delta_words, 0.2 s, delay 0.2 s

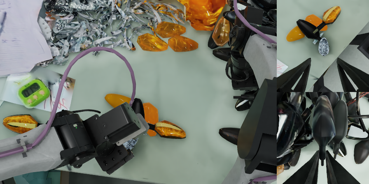R 363 776 335, 40 92 0, -4 1 -100, 15. L 15 753 150, 33 93 15, 55 -6 -83, 64. Camera 839, 8 93 35, 100 -9 0

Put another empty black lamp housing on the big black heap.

R right 2 down 1 near 1 tipaway 0 close 15 L right 1 tipaway 0 open 1
